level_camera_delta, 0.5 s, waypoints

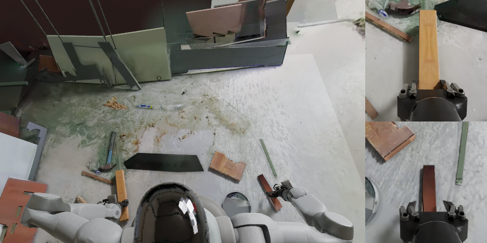R 547 1496 218, -11 96 25, 91 0 41, 71. L -380 1507 154, -6 95 29, 98 -1 21, 48. Camera 1541, 0 91 42, 100 1 0

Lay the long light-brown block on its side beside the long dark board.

R499520497500499500501 L499508501500501500455
